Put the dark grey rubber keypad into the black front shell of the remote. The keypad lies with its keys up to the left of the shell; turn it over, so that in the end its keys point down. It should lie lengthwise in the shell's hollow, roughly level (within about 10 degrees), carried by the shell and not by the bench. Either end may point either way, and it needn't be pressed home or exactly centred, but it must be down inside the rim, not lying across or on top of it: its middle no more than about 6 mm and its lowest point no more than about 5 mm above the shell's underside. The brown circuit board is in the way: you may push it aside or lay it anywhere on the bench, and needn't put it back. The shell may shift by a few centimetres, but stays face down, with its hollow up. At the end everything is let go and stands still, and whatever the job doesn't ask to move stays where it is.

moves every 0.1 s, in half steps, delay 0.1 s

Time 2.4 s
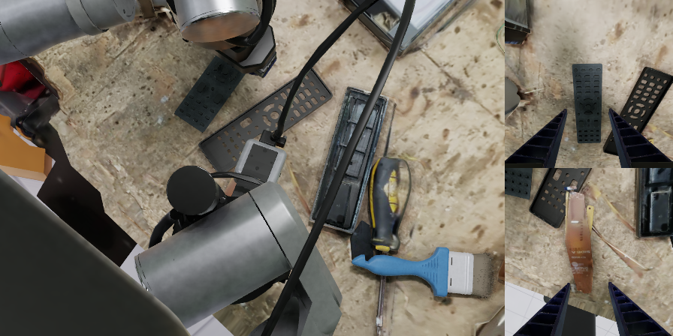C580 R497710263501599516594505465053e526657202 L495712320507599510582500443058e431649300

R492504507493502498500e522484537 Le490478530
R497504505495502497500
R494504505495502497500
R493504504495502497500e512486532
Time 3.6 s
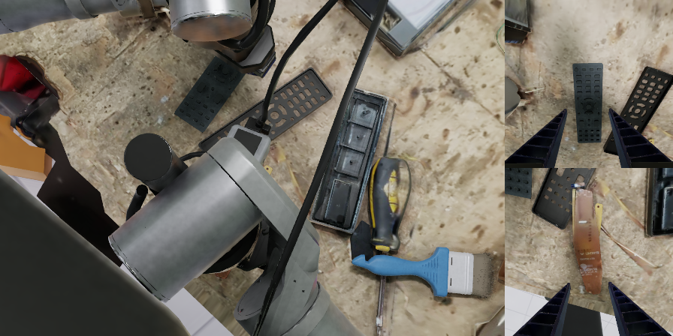C580 R494711265504599510593500462053e531652213 L495712320507599510582500443058e429645306

hold
hold
R500510494 L500516500
R501520489497498500500 L501530502
R499516490e522486507 L499524498
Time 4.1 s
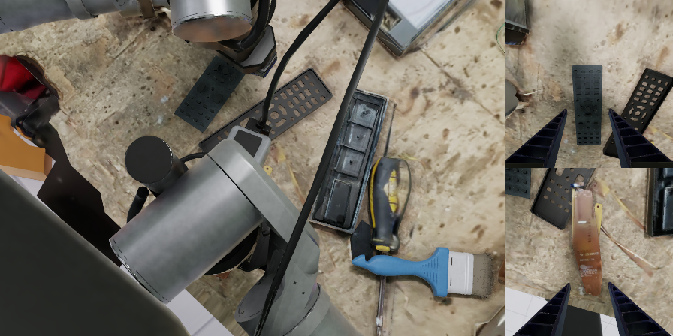C580 R494712265504599510593500462053e532652213 L496713320507599510582500443058e429645306

R498514494e529480515 L497520497
R504514499 L499522498e497496505
R502516496 L496524498e498494507
R500512497e519484510 L497514503
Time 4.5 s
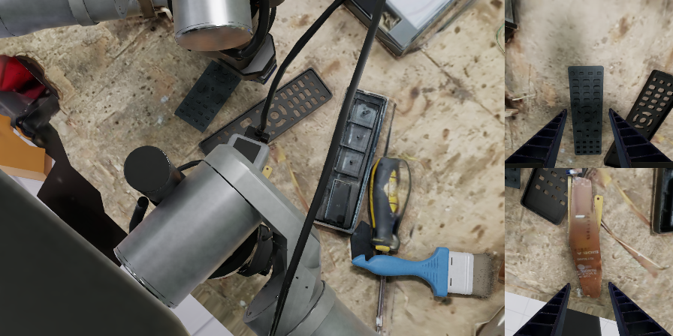C580 R494716263504600509593500463053e535650214 L495718320507599509582500443058e429645305

R499510496e523480514 L500506500
R504508502502496499500
R502510499
R502512499
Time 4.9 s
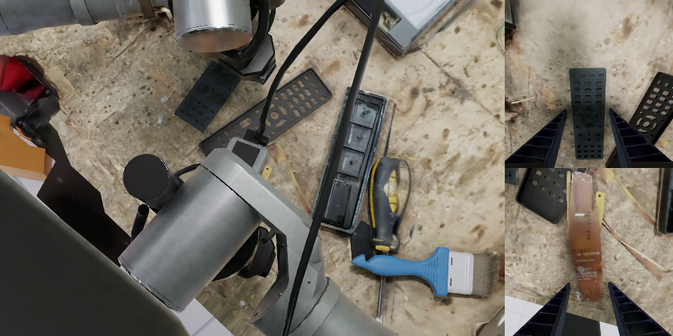C580 R494718263503600509593500464053e538647216 L495719320507599510582500443058e429645306

R500512497e512486514
R499508498e515482517
R504502502 Le499492508
Le499492508
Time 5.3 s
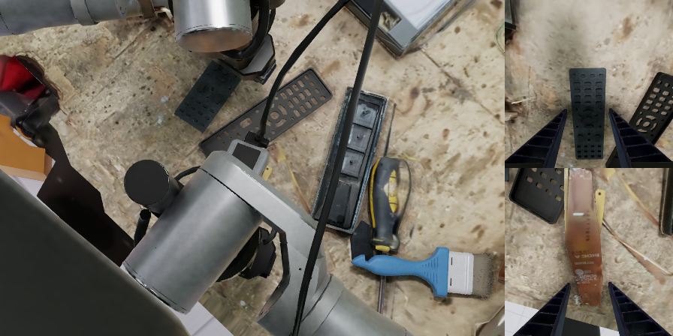C580 R494720263503600509593500464053e540646217 L496719320507599510582500443058e429645306

hold
hold
hold
R500500500500500500467 L499502498500498500477
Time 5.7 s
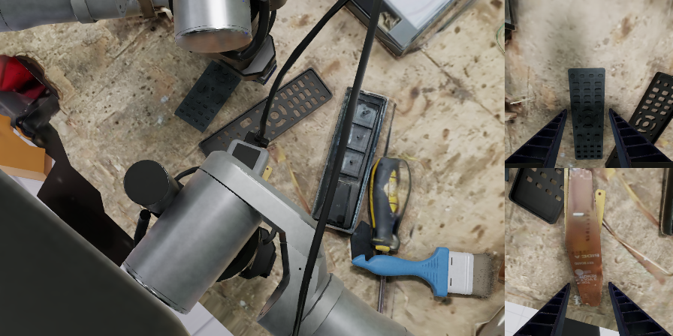C580 R494720263504600509593500464053e540645218 L496719320507599510582500443058e429644307

R500500500500500500467 L499502498500498500477
R500500500500500500481 L500500497500500500488
R500500500500500500488 L500500497500500500495
R500500500500500500488 L499500498500500500495
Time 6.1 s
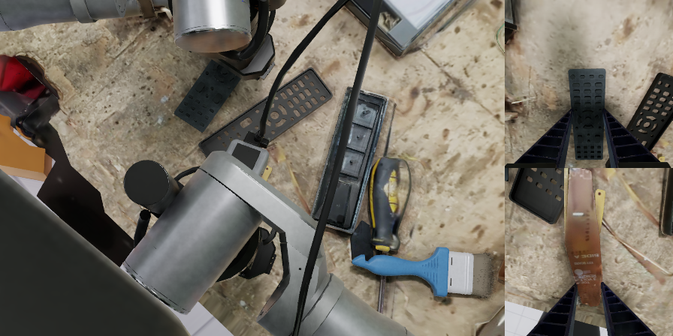C580 R494720263503600509593500464033e540645218 L495719320507599510582500443041e429644307

R500500500500500500488 L499500498500500500495
L499500498500500500505
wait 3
R500490497 L499484498
R500478494 L499470498
R500482482 L503466503
R501492470e522486494 L507472505
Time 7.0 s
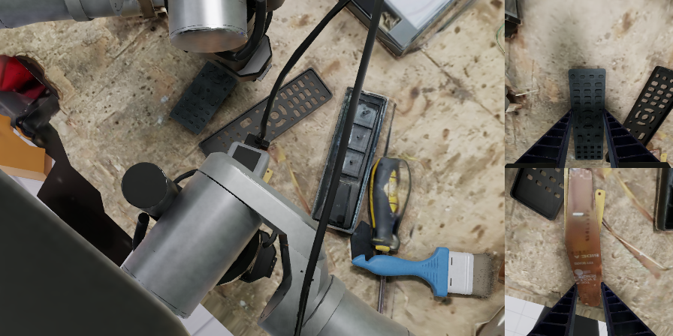C580 R494717261504600509593500464033e541645217 L494716319506599509582500443041e428643308

R499500466e523484496 L505478503
R500498479 L505480503e500482518
R498498483 L504484505e500480521
R498504489 L505484506
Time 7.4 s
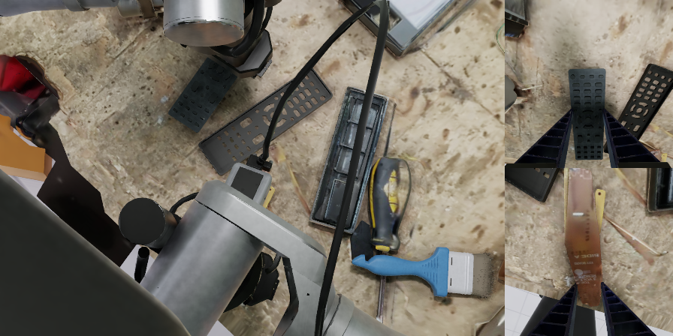C580 R495717256504600509593500464033e544643216 L494713319506599509582500443041e428641310

R499508493e508490509 L505484503
R498508494e509486513 L505482503
R503506497 L504482505
R500508497 L504482505e500480518
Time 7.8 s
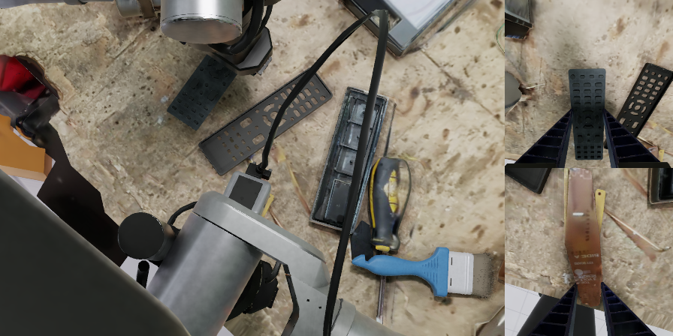C580 R494718254503600509593500464033e546641216 L494711319506599509582500443041e428640311

R502508499 L504484505e502476520
R500506497 L505486506
L505492503
Re502494509 L505494503
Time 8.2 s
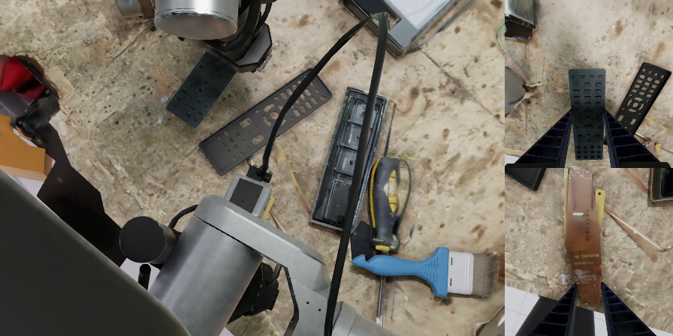C580 R495719254504600509593500464033e546641216 L494709319506599509582500443041e427637313

Re502492509 L505496503
L504496505
L504496505
L503496503
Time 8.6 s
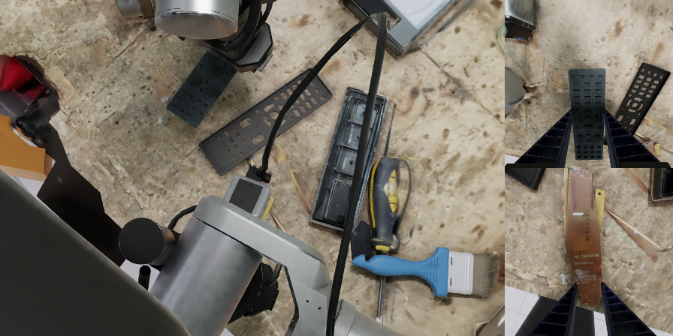C580 R495720254504600509593500464033e546641216 L494708319507599510582500443041e427637314

L503496503
L501498502
hold
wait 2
R500498500500500500534 L502486499489500488500
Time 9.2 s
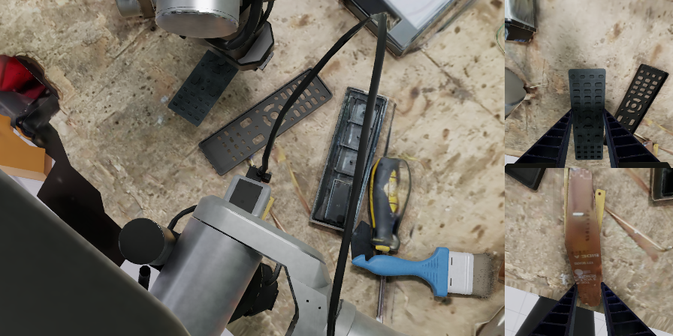C580 R494720254503600509593500464033e547640216 L495708320507599510582500443041e426637314

R500496500500500500534 L505470496482500476500
R500474503508504512524 L504466499481500472500
R501452507518508524505 L509468492479502473500
R506446510521508530500 L509470492479500473500
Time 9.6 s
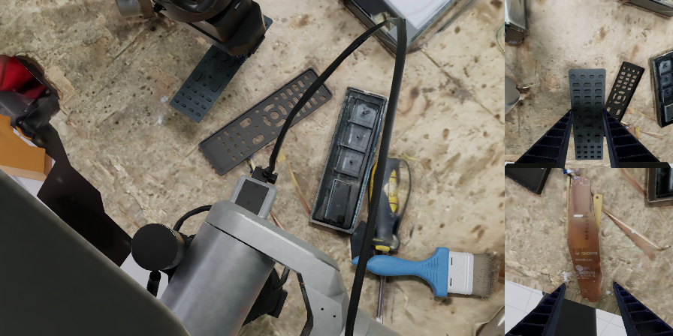C580 R495716254498599513592507462065e550639213 L496702319523597497580480443041e418636315

R508448515521508530500 L512468492479500470500
R516448521522510528500 L513470491478500472500
R517448522521508530500 L515470490478500472500
R522450528521510530500 L515472490479500473500
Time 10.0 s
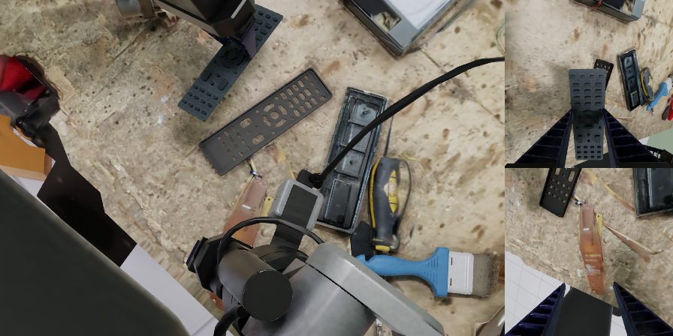C580 R497706258478593529585533460065e561630197 L499695316543588482572454447041e409637314

R528450534522510528500 L515476490480498475500
R530454535521510527500 L518476490479498473500
R534460536520510525500 L521476487478500472500
R534462539520510525500 L521476487478500472500
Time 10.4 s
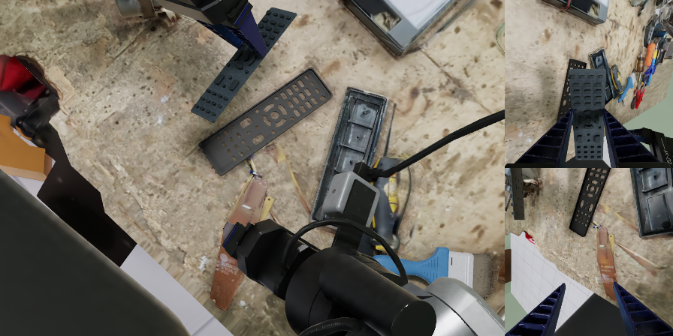C580 R502695264461581544573557462065e566620183 L503689314560574469560433455041e404640310

R537462542521512527500 L522476486476500473500
R538466544519512528500 L521480487478498474500
R538470544518512527500e489514475 L521480487480498475500
R535472546520512525500e479540476 L522482486478500474500
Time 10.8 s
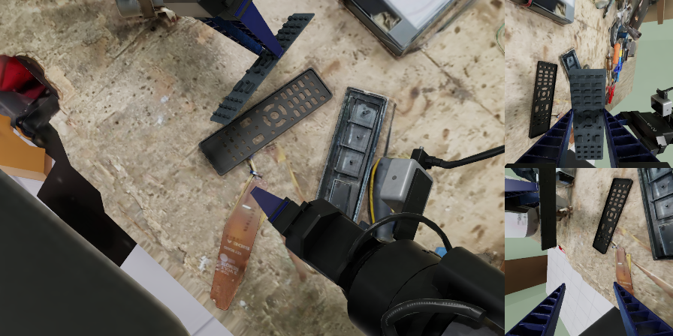C580 R508687273449563558556576468065e567616177 L508683310573554458543416467041e405644306

R527472546519510528500 L524480485476500473500
R525474547519510528500 L524482485476500473500
R525476547519512528500 L521484484478500472500
R518480545521512530500 L522486486478500474500
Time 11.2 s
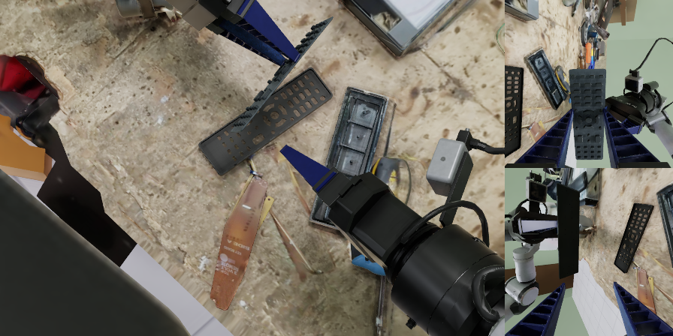C580 R513680283442542570538590477065e561626174 L513678307581531450524405480041e410649302

R514482543519510528500 L521486487479500476500
R510490526510508518500 L513490494487500485500
R505492524510506515500 L512494495488500486500
R498490525513506518500 L515488492486500481500
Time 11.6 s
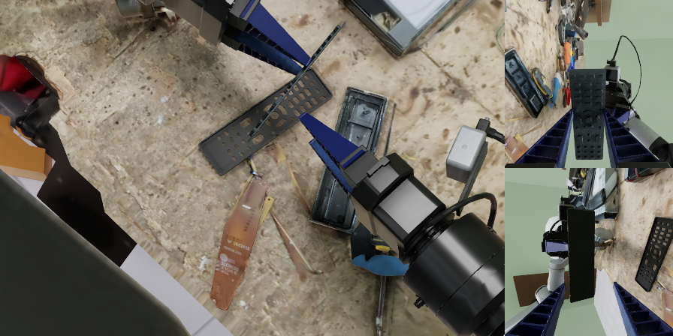C580 R516677290441524577521597486065e554637176 L516676304584512447509401492041e416652298

R498494525510506518500 L513492491484500485500
R501498513506504510500 L507496496491500492500
R499498511505504509500 L503498500
R496496511506504510500
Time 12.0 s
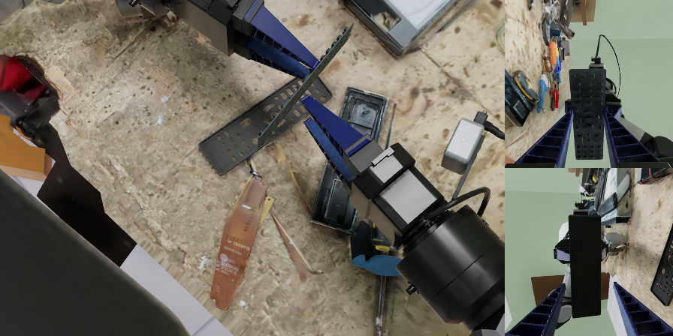C580 R515676294442512580511599492065e548643179 L518675303584500446500400500041e421652297

R494496511508502509500
R495498510507502508500
R496498511505502509500
R496498511505502509500
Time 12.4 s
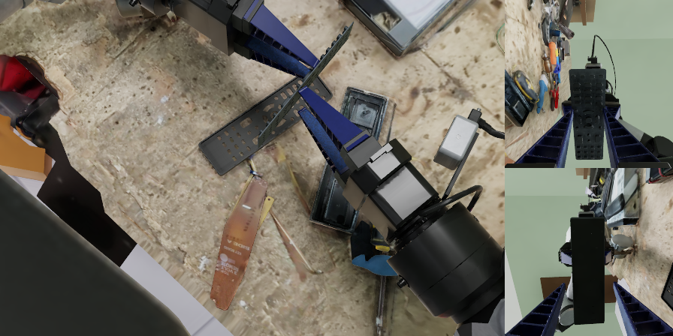C580 R514675297443505582504600497065e545647181 L518674303584500446500400500041e421652298

R496496511505504506500
R498496507504502505500
hold
hold
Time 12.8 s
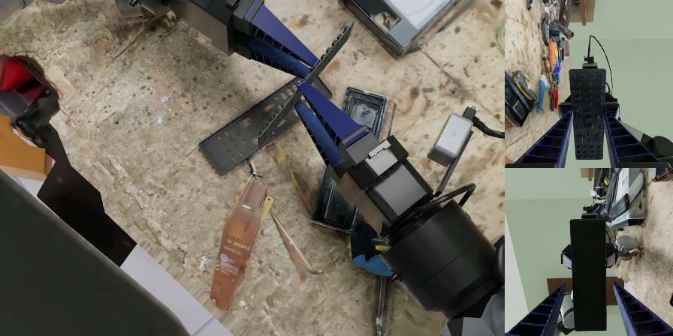C580 R513675298444501583500600499065e542649183 L518674303584500446500400500041e421652298

hold
hold
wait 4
R500500500500500500471
R500500500500500500471
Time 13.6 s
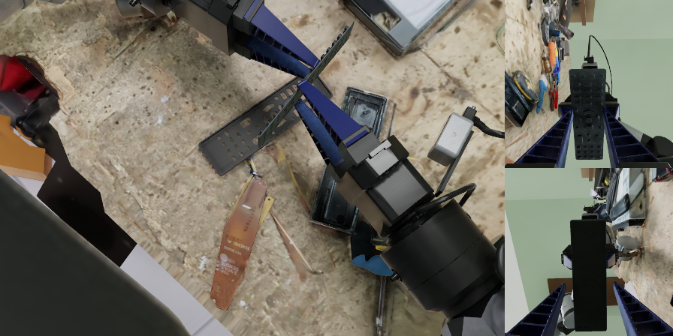C580 R514675298444500583500600500059e542649183 L518674303584500446500400500041e421652298

R500500500500500500483
R500500500500500500495
R500500500500500500495
R500500500500500500495
R500500500500500500505
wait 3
L500500500500500500521
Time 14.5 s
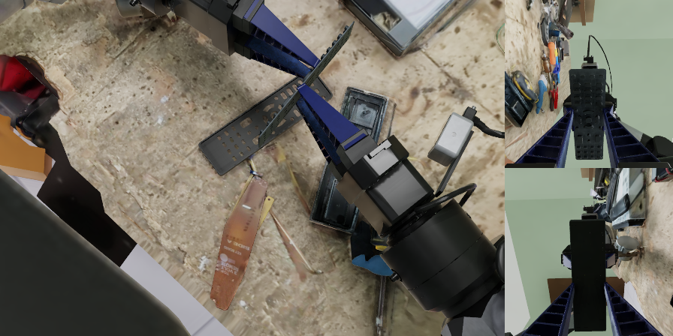C580 R514675298444500583500600500042e542649183 L518674303584500446499400500041e421652298

L500500500500500500521
L500500500500500500513
hold
hold
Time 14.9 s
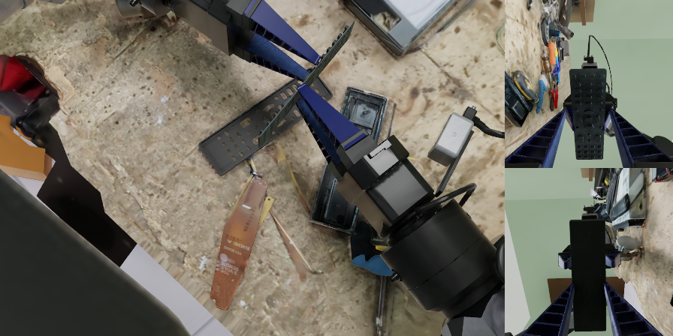C580 R514675298444500583500600500042e543649183 L518674303584500446500400500061e420652297

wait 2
R506506498489496488500 L482502513514494507500
R510510496479490479500 L463502525526490512500
R507508496478488474500 L452500524529490512500
R499512496479490473500 L452500518529490512500
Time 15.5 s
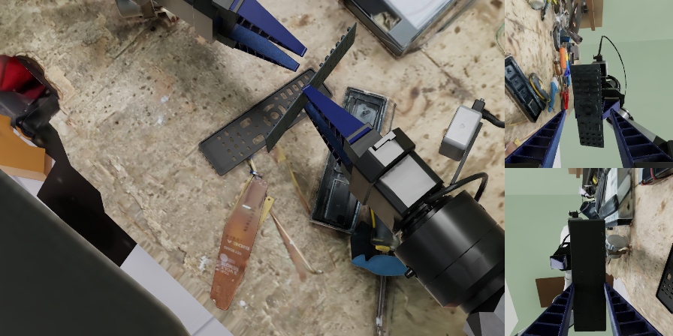C580 R515677298441514580510599489042e549643183 L514675307587511451506401488061e412652297

R493518495478492472500 L449502515530490513500
R490522495478492472500 L450502512530490513500
R485522495479492470500 L447502509529490512500
R482524495479494470500 L446502508529490512500
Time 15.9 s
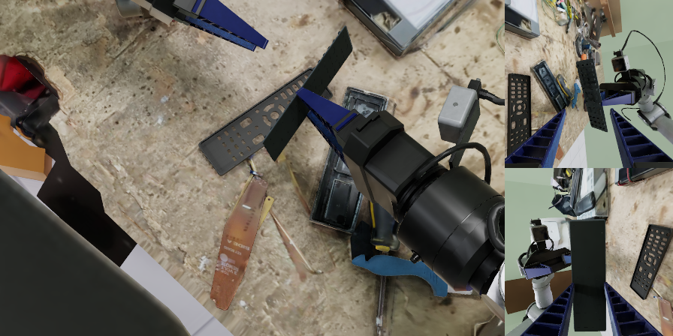C580 R515681297443540572531592474042e560631187 L503676310588529463517407467061e396651294

R475526496479496470500 L446504505529490512500
R473530497479496470500e526442554 L447502504529490512500
R471530494481498469500e515458556 L445504503530490513500
R469530495481500469500 L445502503529490512500
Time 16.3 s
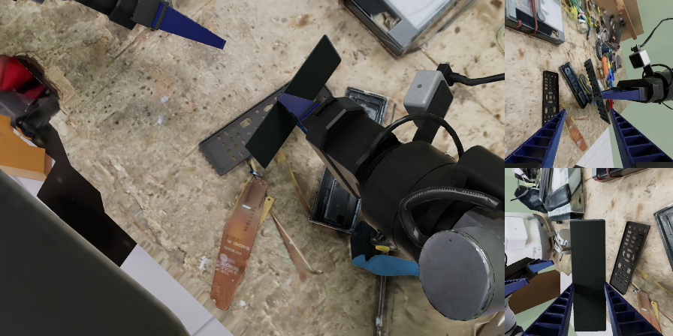C580 R511687297454562563549577460042e567620197 L492677313587544478529419450061e383647288

R465532493479502470500 L445502503527490513500
R466530498481504472500 L446504505527488513500
R468532496481506472500 L447502506529490512500
R469532498481506472500 L447502506527490513500
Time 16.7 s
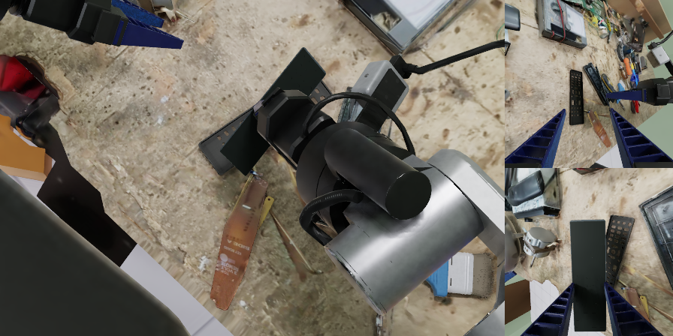C580 R507694296470578555562560449042e565619207 L482678315584554494540432438061e372642281

R469532498479508473500 L470500502515494508500
R475534498479512473500 L492498494
R477532499479512473500
R483530499480512475500
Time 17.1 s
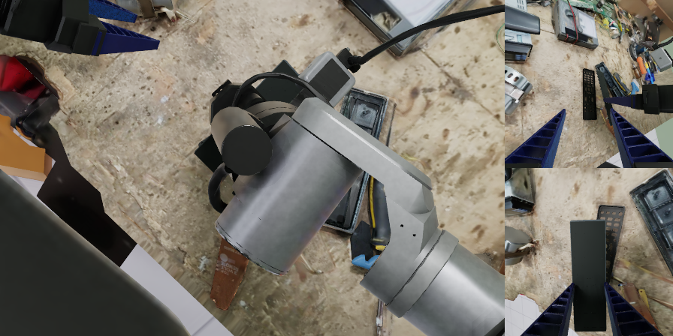C580 R500702296493591541568534435042e555625225 L476678315580559505546443432061e367640275

R493518501488508484500e458516540
R496516498489508488500e461514529
R496520498488512486500
R493516501488508486500
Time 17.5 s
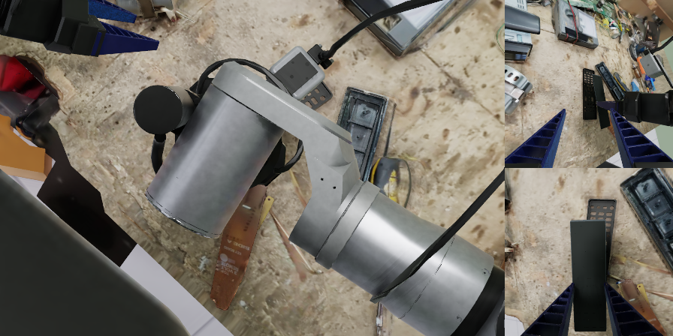C580 R498706296508594532566519427042e545627235 L476678315580559505546443432061e367639275

R499512498492506491500
R502510499493508492500
R500512497491508489500
R499512498489508491500
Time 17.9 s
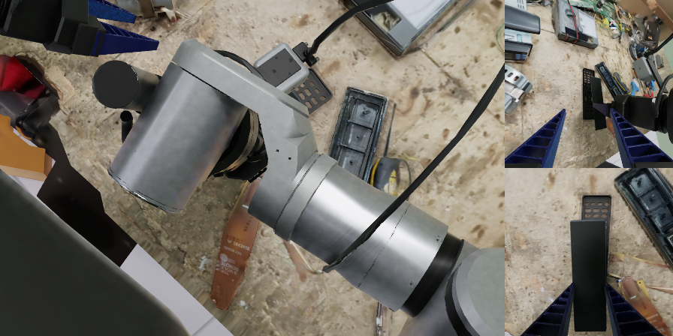C580 R497708295516595525563509423042e538628240 L475678315580559505546443432061e367639275

R502512499491508492500
R503512500492508491500
R500508500495504494500
R502502499
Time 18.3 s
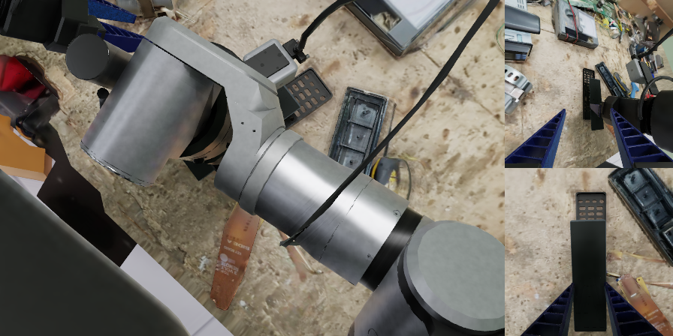C580 R497710295523596518560501420042e532628244 L475678315580559505546443432061e367639275

R503500497
R502502499
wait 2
R515510508
R527516516
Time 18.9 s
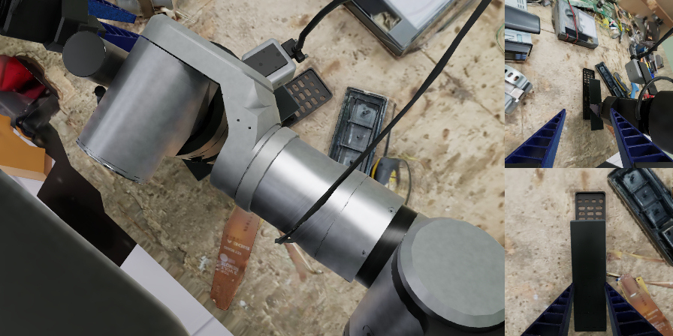C580 R497711296523596518560500420042e531628245 L475678315580559505546443432061e367639275

R532518515
R518512508
R514512504500504500500
R512514505
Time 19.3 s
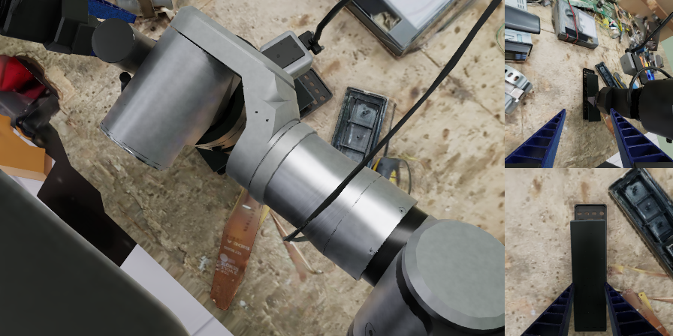C580 R501713299523596518559500419042e532628244 L475678315580559505546443432061e367639275

R512514505
R511512504
R508510503
R508510503e501492504
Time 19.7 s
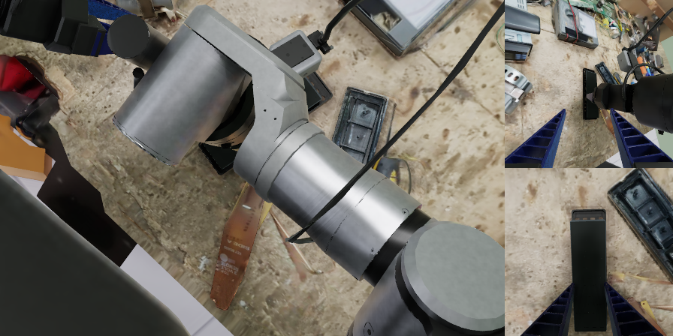C580 R504715300524596518558501419042e532628244 L475678315580559505546443432061e367639275

R505510503e501492504
R510508505
R507506502
R503502500
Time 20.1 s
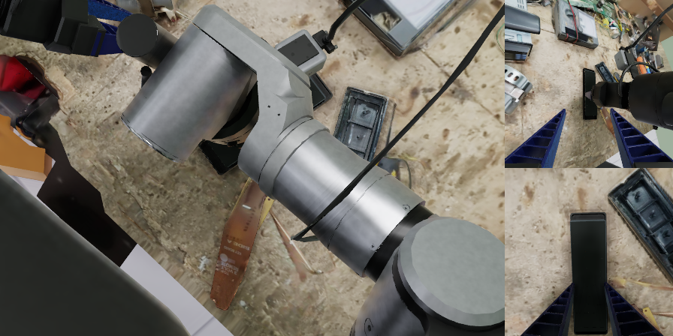C580 R505717301524596518558500419042e532627245 L475678315580559505546443432061e367639275

hold
hold
hold
R500502500500500500515
R500502500500500500515
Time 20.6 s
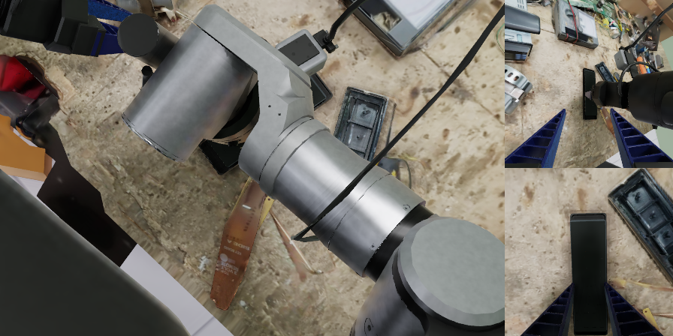C580 R505717301524596518558500419044e532627245 L475678315580559505546443432061e367639275

R500502500500500500509
hold
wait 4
R497474497
R496448495
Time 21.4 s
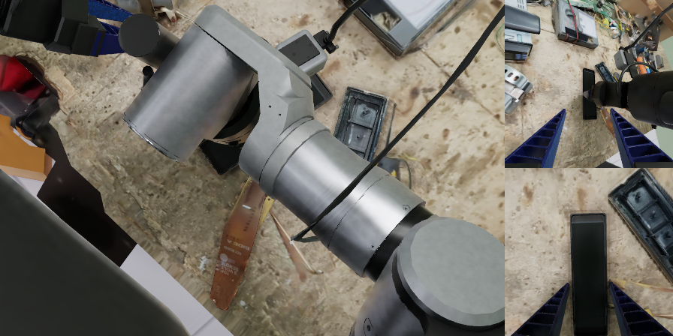C580 R505717300524596517558500419055e532627245 L475678315580559505546443432061e367639275

R493436501
R490436498
R494462500
R498486504
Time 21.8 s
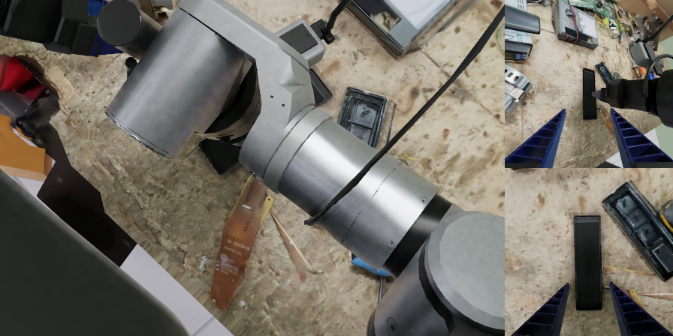C580 R503706299524596517558500419055e535623245 L475678315580559505546443432061e367639275

hold
hold
hold
hold
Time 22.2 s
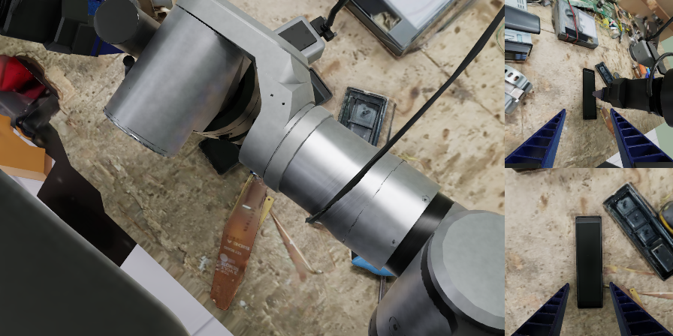C580 R503705299524596517559500419055e535623246 L475678315580559505546443432061e367639275

hold
hold
hold
hold
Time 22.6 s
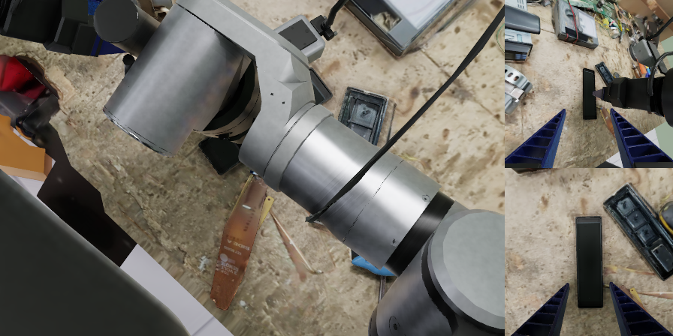C580 R503705299524596518558500419055e535623246 L475678315580559505546443432061e367639275

hold
hold
hold
hold
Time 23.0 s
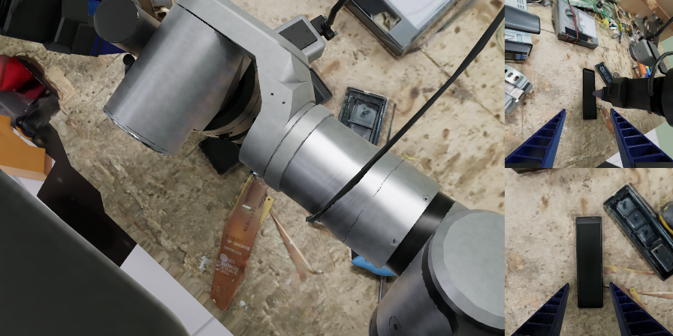C580 R503705299524596518558500419055e535623246 L475678315580559505546443432061e367639275

done
